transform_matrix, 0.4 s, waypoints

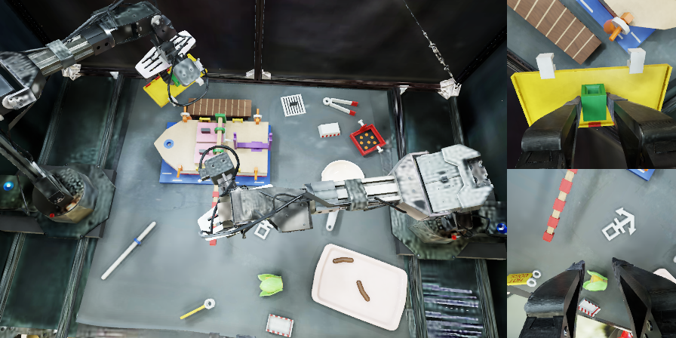R -61 14 204, 15 5 -99, 48 -88 3, 28. L 314 214 158, 2 -2 -100, -72 69 -3, 24. Camera -208 -18 899, 35 2 -94, 6 -100 0
right matrix: 0.862 0.483 0.154 -0.061 0.481 -0.875 0.052 0.014 0.160 0.029 -0.987 0.204; gripper: 0.028
left matrix: -0.689 -0.724 0.017 0.314 -0.725 0.689 -0.025 0.214 0.007 -0.029 -1.000 0.158; gripper: 0.024

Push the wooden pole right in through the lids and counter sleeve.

right matrix: 0.968 0.098 0.229 -0.123 0.086 -0.994 0.064 0.080 0.234 -0.043 -0.971 0.129
left matrix: -0.919 -0.390 0.051 0.298 -0.392 0.920 -0.019 0.147 -0.040 -0.037 -0.999 0.172; gripper: 0.012
